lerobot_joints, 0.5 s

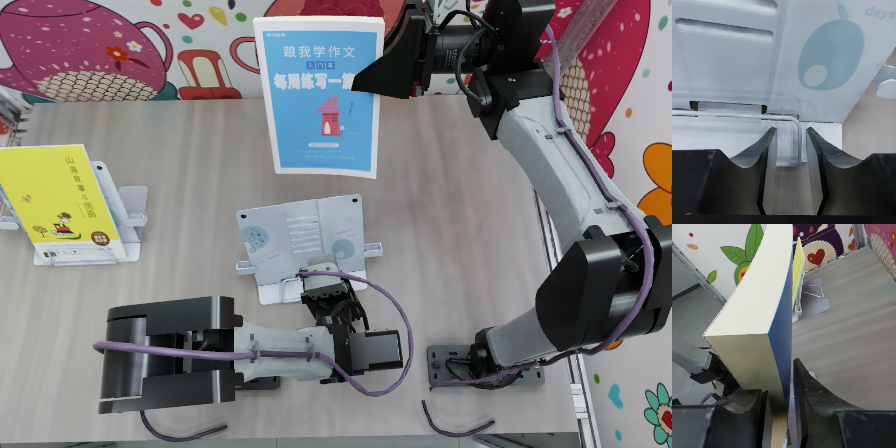R joints 9 94 80 14 -79 25, 351 -2 356, 3 100 0, 90 -3 -44, 14. L joints -86 89 29 -25 -64 -99, 153 28 32, 90 3 -44, 14 -96 23, 24. Camera -23 28 810, 35 0 -94, -2 -100 -1
{"right_j1.pos": 9.4, "right_j2.pos": 94.4, "right_j3.pos": 79.9, "right_j4.pos": 13.6, "right_j5.pos": -79.1, "right_j6.pos": 25.1, "right_grip.pos": 16, "left_j1.pos": -85.7, "left_j2.pos": 89.0, "left_j3.pos": 29.4, "left_j4.pos": -25.3, "left_j5.pos": -63.9, "left_j6.pos": -99.0, "left_grip.pos": 27}

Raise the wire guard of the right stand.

{"right_j1.pos": 9.4, "right_j2.pos": 94.4, "right_j3.pos": 79.9, "right_j4.pos": 13.6, "right_j5.pos": -79.1, "right_j6.pos": 25.1, "right_grip.pos": 0, "left_j1.pos": -70.8, "left_j2.pos": 73.1, "left_j3.pos": 26.4, "left_j4.pos": -17.1, "left_j5.pos": -37.6, "left_j6.pos": -73.4, "left_grip.pos": 28}
